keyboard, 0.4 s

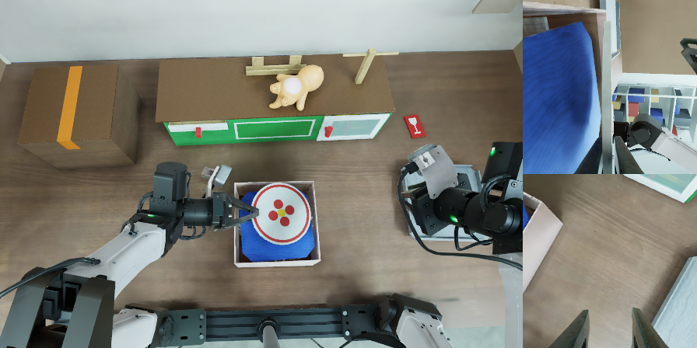R 277 561 169, -25 86 44, 88 0 48, 23. L -17 657 157, 97 23 4, 23 -97 -5, 5. Camera 791, 0 94 35, 100 0 0

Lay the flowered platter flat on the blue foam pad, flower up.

L> x5
